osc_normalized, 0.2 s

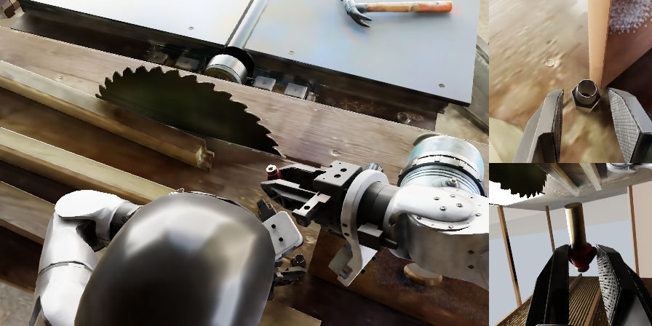R 199 -15 273, 29 86 -41, -91 38 15, 19. L 237 -46 31, 56 -57 -61, -71 -70 -1, 33. Camera -73 -72 672, 57 19 -80, 32 -95 0

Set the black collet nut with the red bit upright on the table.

[0.000, 0.000, 0.000, 0.000, 0.000, 0.000, 1.00, 0.007, -0.001, -0.022, 0.000, 0.000, 0.000, 0.22]
